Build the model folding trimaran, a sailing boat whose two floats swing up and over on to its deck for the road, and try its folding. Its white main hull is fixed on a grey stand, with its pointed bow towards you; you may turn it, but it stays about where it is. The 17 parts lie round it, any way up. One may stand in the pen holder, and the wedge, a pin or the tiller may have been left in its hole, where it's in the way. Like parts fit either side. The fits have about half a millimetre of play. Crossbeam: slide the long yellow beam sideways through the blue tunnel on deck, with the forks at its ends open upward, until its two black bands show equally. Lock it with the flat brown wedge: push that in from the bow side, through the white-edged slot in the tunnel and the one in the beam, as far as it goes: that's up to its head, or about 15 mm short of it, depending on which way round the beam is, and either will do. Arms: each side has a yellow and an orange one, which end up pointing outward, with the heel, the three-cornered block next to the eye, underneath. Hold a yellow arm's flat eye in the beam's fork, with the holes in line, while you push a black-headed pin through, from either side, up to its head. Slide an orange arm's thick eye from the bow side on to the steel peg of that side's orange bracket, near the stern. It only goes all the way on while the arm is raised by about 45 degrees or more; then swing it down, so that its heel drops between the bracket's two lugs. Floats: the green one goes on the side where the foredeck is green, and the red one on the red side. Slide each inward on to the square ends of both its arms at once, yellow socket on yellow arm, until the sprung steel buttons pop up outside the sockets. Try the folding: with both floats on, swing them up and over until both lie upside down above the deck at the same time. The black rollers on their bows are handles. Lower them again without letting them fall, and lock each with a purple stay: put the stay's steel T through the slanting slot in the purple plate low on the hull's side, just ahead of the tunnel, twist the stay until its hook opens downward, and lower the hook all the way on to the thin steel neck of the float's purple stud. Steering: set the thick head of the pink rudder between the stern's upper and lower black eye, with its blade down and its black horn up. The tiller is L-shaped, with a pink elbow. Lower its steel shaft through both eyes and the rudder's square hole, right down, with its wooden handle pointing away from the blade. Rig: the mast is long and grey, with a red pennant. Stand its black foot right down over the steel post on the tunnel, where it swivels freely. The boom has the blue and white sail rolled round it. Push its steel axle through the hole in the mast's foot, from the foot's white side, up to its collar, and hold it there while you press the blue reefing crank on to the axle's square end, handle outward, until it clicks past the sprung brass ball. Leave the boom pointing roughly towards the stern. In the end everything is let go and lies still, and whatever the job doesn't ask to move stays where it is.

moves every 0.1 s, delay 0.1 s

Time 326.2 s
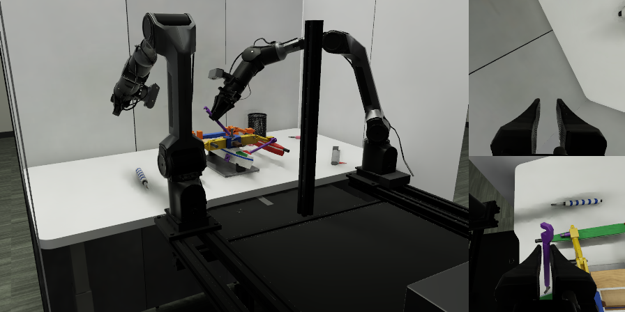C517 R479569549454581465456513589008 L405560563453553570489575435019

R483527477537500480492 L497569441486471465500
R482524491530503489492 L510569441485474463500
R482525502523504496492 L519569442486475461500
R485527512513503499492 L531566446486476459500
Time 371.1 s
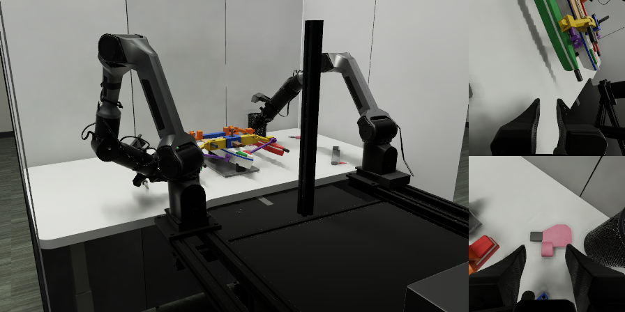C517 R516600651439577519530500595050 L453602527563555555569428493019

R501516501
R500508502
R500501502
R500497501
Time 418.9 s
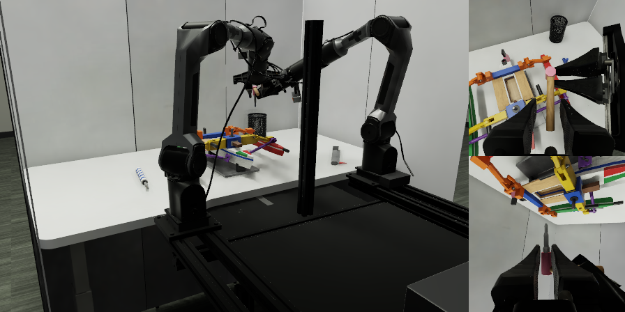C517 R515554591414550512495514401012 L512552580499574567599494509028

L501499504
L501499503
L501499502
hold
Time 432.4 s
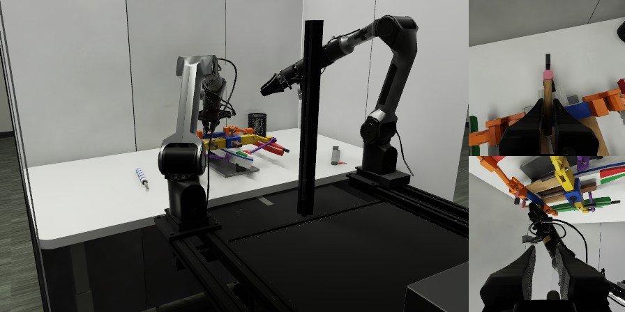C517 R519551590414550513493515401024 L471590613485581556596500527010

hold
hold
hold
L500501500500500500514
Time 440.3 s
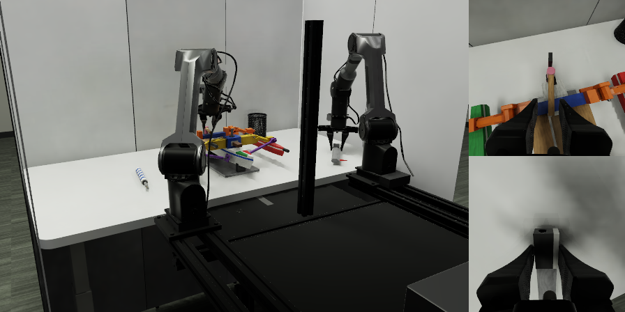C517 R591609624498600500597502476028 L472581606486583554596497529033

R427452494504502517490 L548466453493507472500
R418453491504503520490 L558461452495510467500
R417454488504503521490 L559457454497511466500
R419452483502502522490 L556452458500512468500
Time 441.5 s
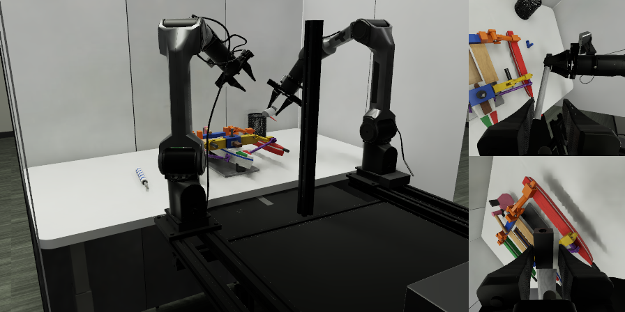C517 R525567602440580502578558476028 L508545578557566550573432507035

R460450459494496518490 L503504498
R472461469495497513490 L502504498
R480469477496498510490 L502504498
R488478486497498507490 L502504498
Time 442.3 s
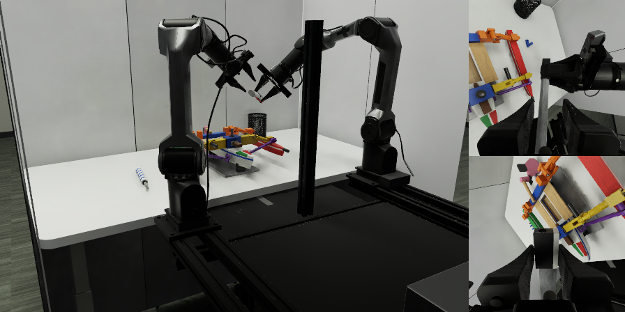C517 R515557591429570496569568474028 L508545578557566549573432507035

R495486494499498503490 L501502499
R495487494499498503490
R495487495500498503490
R495488495500499503490
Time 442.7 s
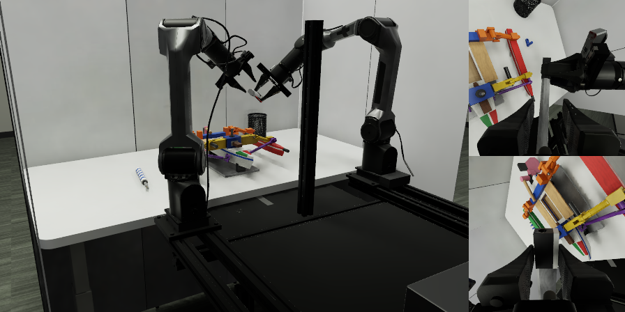C517 R515556591429570495569568474028 L508546578557566549573432507035

R495488495500499503490
R495488495500499503490
R496488494499498503490
R496488494499498503490
R496488494499498503490
R495488495500499503490
R495488495500499503490
R495488495500499503490
R496488494499498503490
R496488494499498503490
R496488495499498503490
R495488495500499503490
R495488495500499503490
R495488495500499503490
R496488494499498503490
R496488495499498503490
R497491496499498503490
R497494498500499503490
R498496499500499503490
R498496498
R498495498
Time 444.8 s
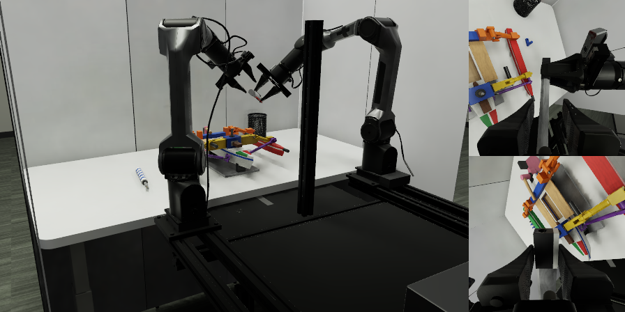C517 R515557590429570494569568475028 L508546578557566549573432507035

R498494498
R497494498
R497494498
R497494498
R497494498
R497494498
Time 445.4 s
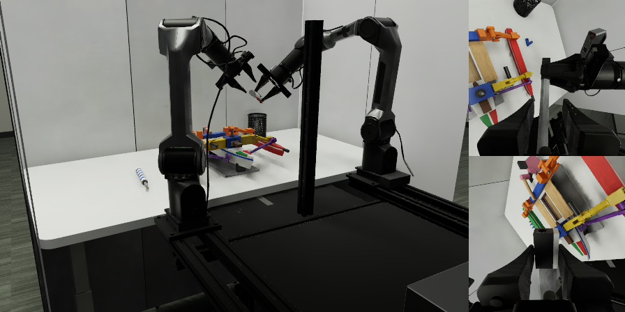C517 R515557590429570494569568475028 L508546578557566549573432507035

R498495498
R499496499
R498492497
R497488495
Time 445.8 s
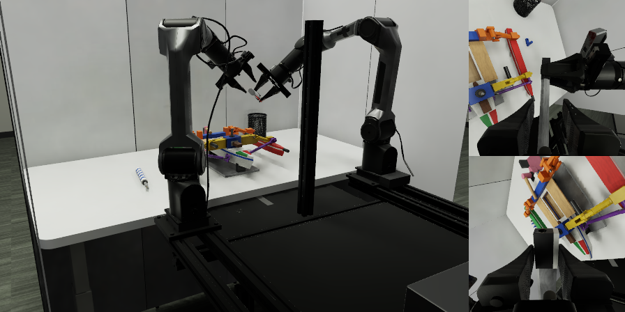C517 R514556590428569494568569474028 L508546578557566549573432507035

R497489495
R497490497
R498493496
R499494496
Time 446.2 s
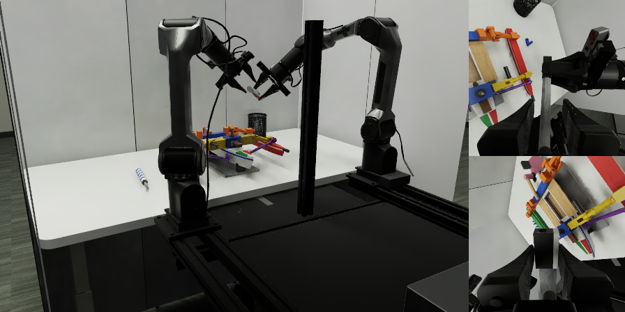C517 R514555591427568495567569473028 L508546578557566549573432507035

R499494497
R499494497
R499494497
R499494497
R499494497
R499494497
R499495497
R499497498
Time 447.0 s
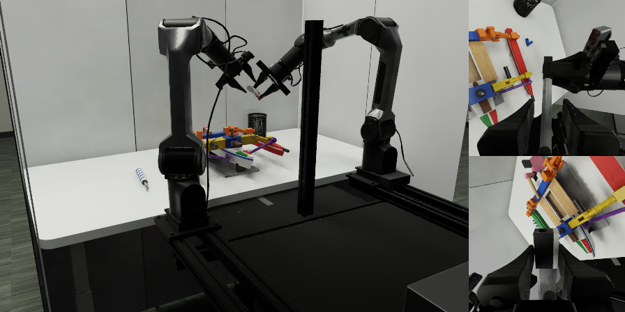C517 R513553590427568495567569474028 L508546578557566549573432507035

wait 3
L502502503
L504504505
L506508508500501500500
L507511512
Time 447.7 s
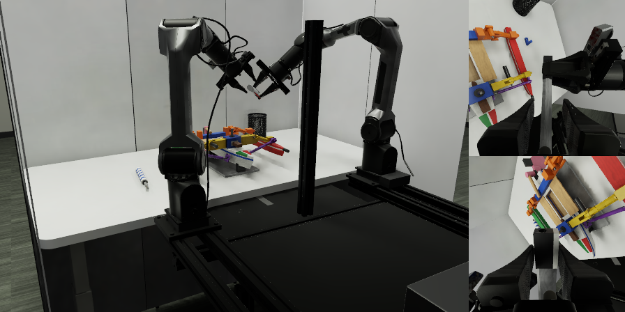C517 R513553590427568494567569474028 L510547578558566548573432506035

L506509513
L506507512
L505505511502500500500
L505505510
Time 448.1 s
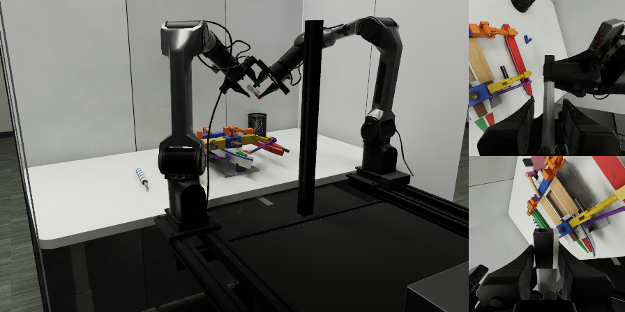C517 R513553590427568494567569474028 L512550580558566547573432506035

L504504509
L504504509
L504503510
L503503509
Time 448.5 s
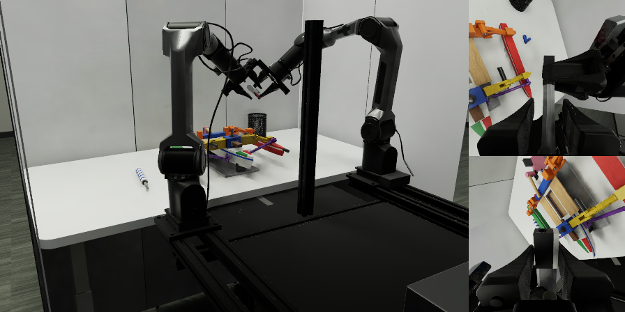C517 R513553590427568494567569474028 L514552581559566547573432505035

L501501508
L500500506
L500499506
L500499506
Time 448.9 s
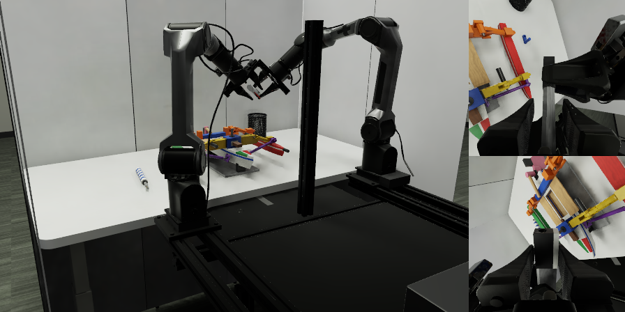C517 R513553590427568494567569474028 L514552582559566547573432505035

L500499505
L499500505
L499500505
L499500505
L499500505
L499500505
L499500505
L499500505
L499500504
L499500503
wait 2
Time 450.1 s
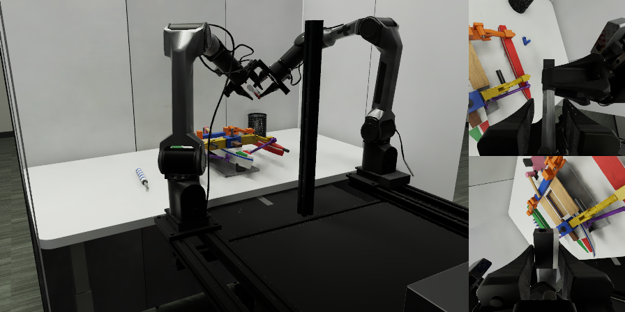C517 R513553590427568494567569474028 L514552583558566548573432505035

L500499501501499500465
L500499501501499500465
L500499501500500500479
L499500500500500500486
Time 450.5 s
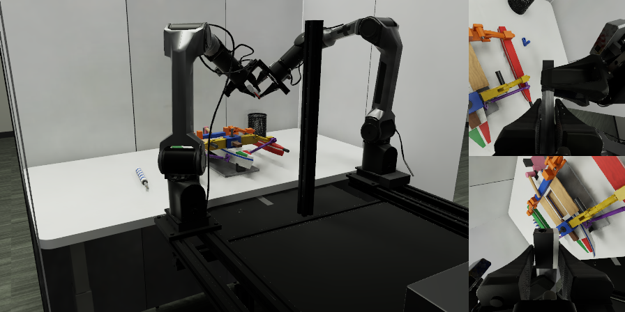C517 R513553590427568495567569474028 L514552583558565548573432505015

L500500500500500500486
L499500500500500500486
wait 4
R500500500500500500514
R500500500500500500514
R500500500500500500512
hold
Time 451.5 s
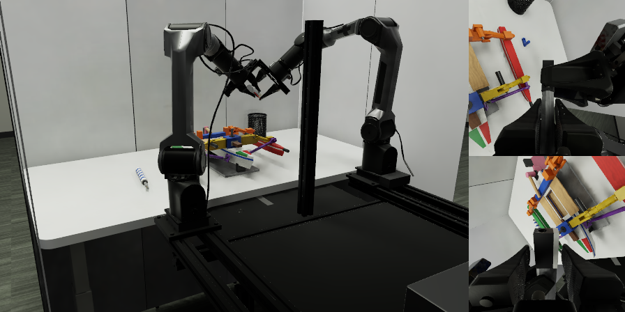C517 R513553590427568495567569474041 L514552583558565548573432504015

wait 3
R504497500
R508493501
R512484500
R516477501
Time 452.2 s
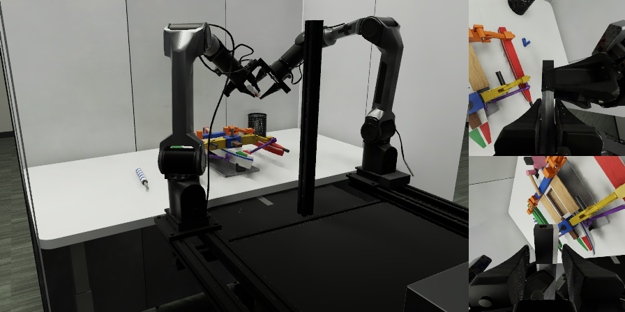C517 R514551589427568494567570475041 L514552583558565549573432504015

R518466505495506502500
R518457508491512504500
R515459519483520507500
R512464528476527511500
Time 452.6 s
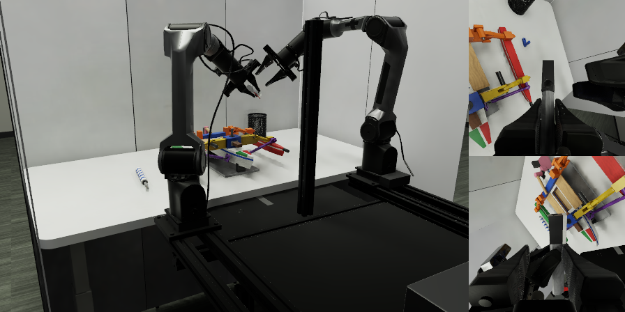C517 R519538591424565496561570463041 L514552583558565549573432504015

R511471535472530513500 L501502498501503503490
R510473537470530515500 L502503496503506506490
R509484534467528515500 L502506493506513513490
R508495532464526514500 L503509489509519520490
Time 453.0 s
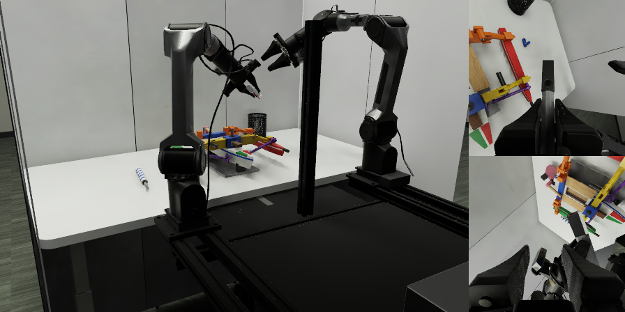C517 R523527603414551506529557423041 L514553582557567547577437497015

R504514525461522511500 L503511486512525526490
R502529520458519508500 L502512486514528530490
R498546511455516505500 L498512486515532532490
R496557505454514503500 L496511487515533534490
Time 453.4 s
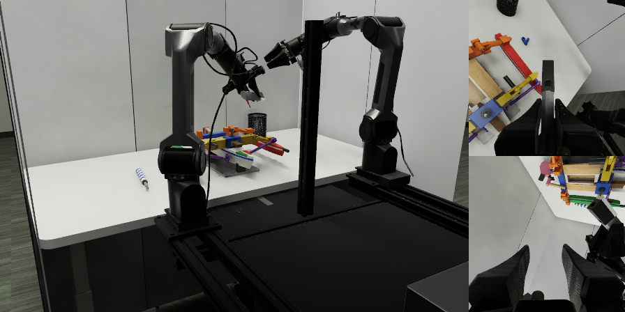C517 R524533609411546505508526404041 L514556579550576542587460470015

R494562499456513502500 L492511488514534535490
R492563497459512501500 L490510490514534535490
R489557497470510501500 L487509492513534535490
R487551497480508501500 L485508493512534536490
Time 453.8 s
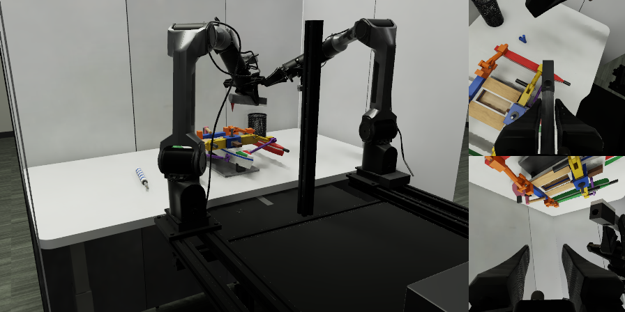C517 R522551607411545495496483402041 L511558576535585538576498435015

R486544496489505500500 L483508495511534536490
R486540495495503500500 L481507497511534537490
R489533496498502499500 L479506499510534537490
R493528497 L479504501509534537490
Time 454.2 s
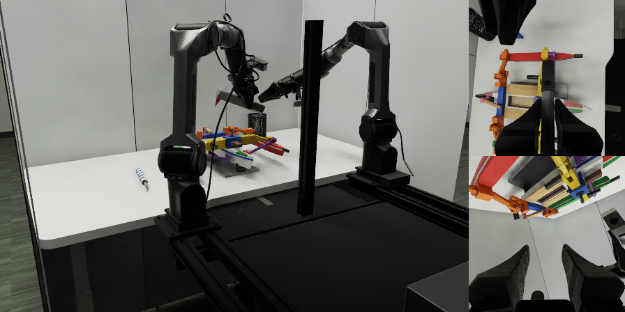C517 R517562605411544495493475403041 L507560574516591539541530414015

R497519498 L479503503508533538490
R499513499 L479502504507533538490
R500510499497501499500 L480501505506533538490
R500510499497501499500 L481501506505533538490
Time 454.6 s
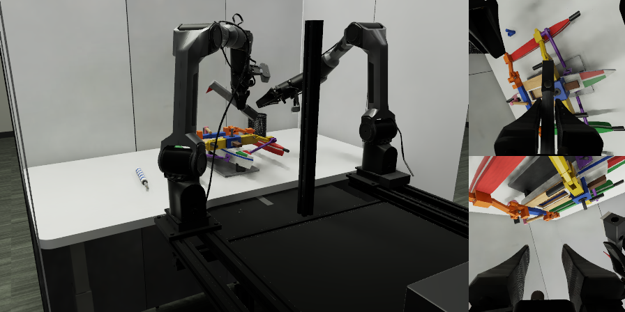C517 R516565605411545496493476403041 L501561576494589545487544411015

R500509499497501499500 L482501506504533539490
R501509499497501499500 L484499507503533539490
R501509500497501499500 L487496508502531538490
R501509499 L489494509502530537490
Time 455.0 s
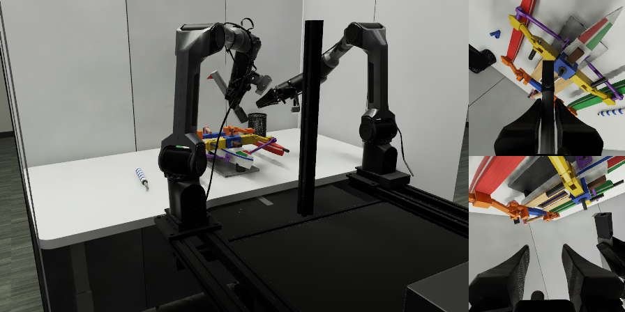C517 R516565605411545495493476403041 L497561577480583552446534423015

R501509499 L492493509502528536490
R501509500 L493493509501527536490
R501508500 L496500509501522529490
R501508499 L498507508501518523490
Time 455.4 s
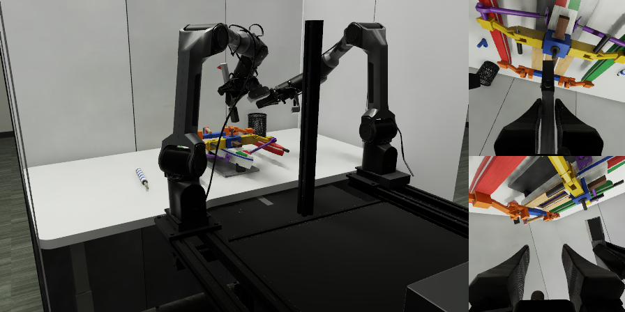C517 R516565605411545495493476403041 L494560579467573560417508445015

R501508499 L500512506501511514490
R501508499 L502512504501506508490
R501508499 L502507503501504504490
R501508499 L502503502502502503490
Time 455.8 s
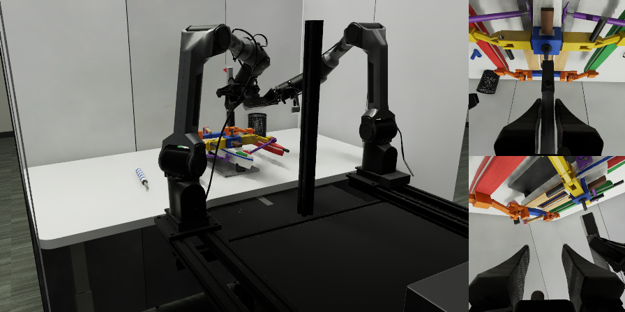C517 R516565605411545495493476403041 L494564580465571562413501450015

R501507500 L502500502502502502490
R500505500 L502499502502502502490
R500503500 L502499502
R500502501 L501498502
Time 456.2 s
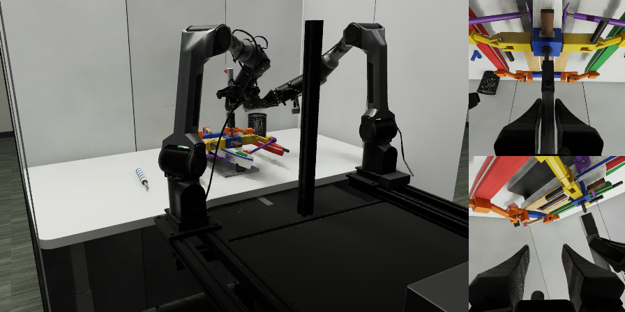C517 R516567605411545495492474404041 L494564580466571562413502450015

R500502500 L501498502
L501498502
L501498502
L501498502
L501498501
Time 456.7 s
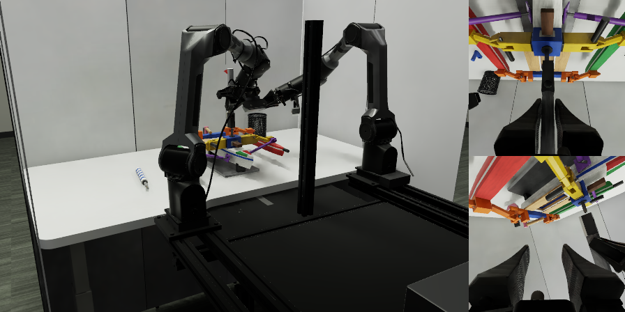C517 R516567605411545495492474404041 L494564580466570563413501451015

hold
hold
hold
hold
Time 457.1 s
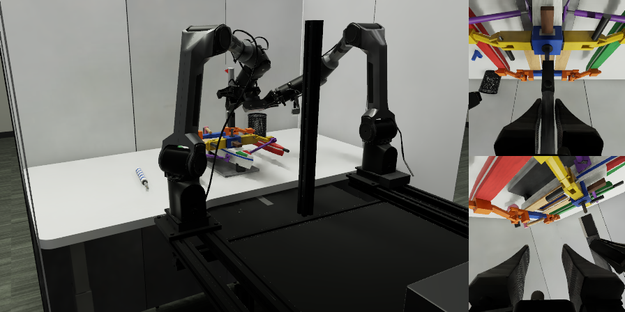C517 R516567605411545495492473404041 L495564580466569564412501452015

L501500500
L502501500499501500490
L501503501
L501504501
L501506500
L500507500
L500508500
L500508500
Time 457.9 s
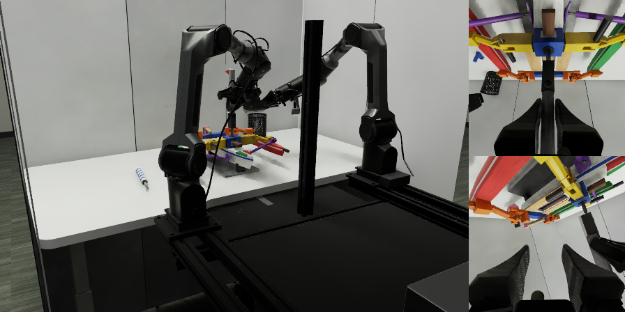C517 R516567605411545495492473404041 L495565580466570563412501453015

L499509501
L499510501
L499510501
L500511501
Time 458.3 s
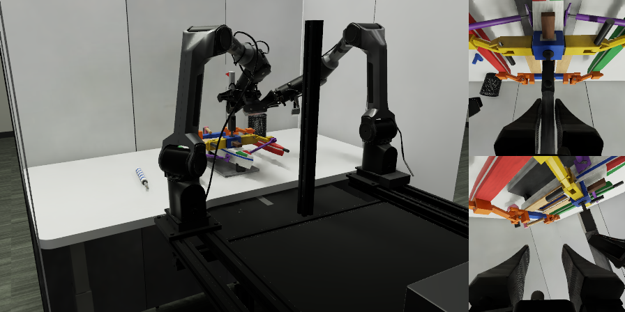C517 R516567605411545495492473404041 L495567580466569564412500453015

L499511501
L499510500
L499510500
L499510501
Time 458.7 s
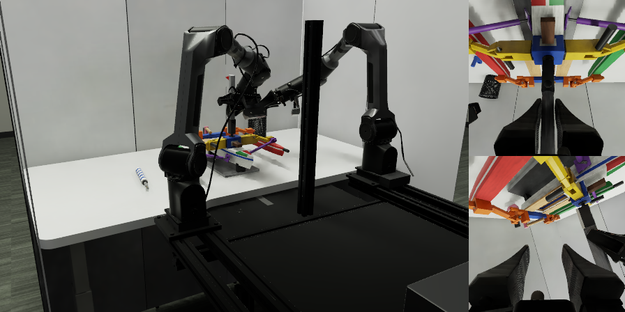C517 R516567605411545495492473404041 L495570580466569564412500453015

L499508501
L499506501
L499504500
L499503500
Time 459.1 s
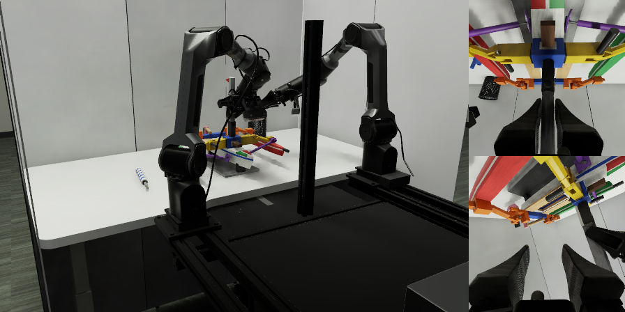C517 R516567605411545495492473404041 L495571580466569564412500453015

L499502500
L499502500
L499502500
L500502500
L499502500
L499502500
L499502500
hold
L500502500
L499502500
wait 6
L500501500499499500522
L500501500499500500522
L500501500499500500517
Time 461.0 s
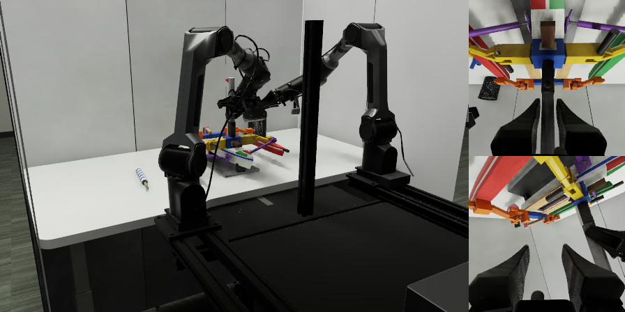C517 R516567605411545495492473404041 L494572580466570563412500452033

L501498500
L502497499
L502497499
L502497499
L503493496
L505490493
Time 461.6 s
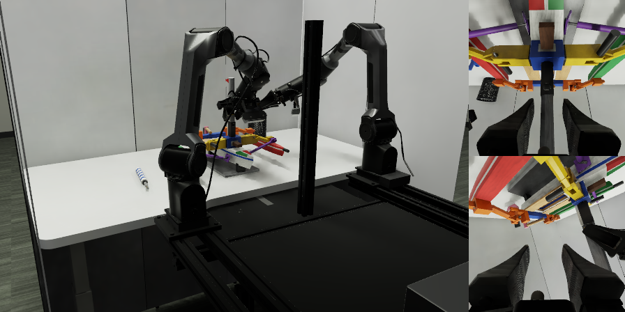C517 R516567605411545495492473404041 L494573580466570563412500452035

L509482487
L511475482
L508477474500500499500
L505483469498499499500
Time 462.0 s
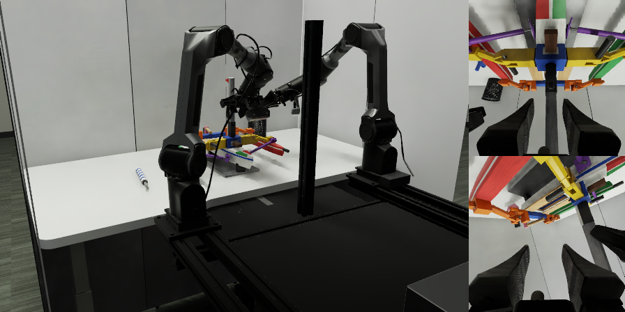C517 R516567605411545495492473404041 L498569577468570563411501454035

L495506468494500498470
L486526469491500497470
L480541468489500495483
L480547467489500493500
